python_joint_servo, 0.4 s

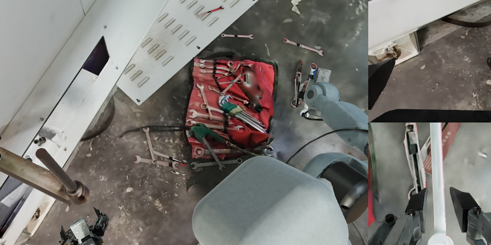R joints -85 45 36 73 88 -24 35, 269 -668 77, 23 -37 -90, -82 -57 3, 29. L joints 92 -75 -28 -116 -11 31 0, 419 210 242, 80 -12 -59, -15 -99 -1, 101. Camera 28 140 1587, 28 -25 -93, -66 -75 0
right.servo_j([-1.479, 0.782, 0.621, 1.279, 1.544, -0.418, 0.613])
right.gripper.move(0.029)
left.servo_j([1.603, -1.309, -0.485, -2.017, -0.193, 0.534, 0.008])
left.gripper.move(0.101)

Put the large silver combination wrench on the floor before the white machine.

right.servo_j([-1.531, 0.681, 0.438, 1.548, 1.356, -0.380, 0.588])
right.gripper.move(0.000)
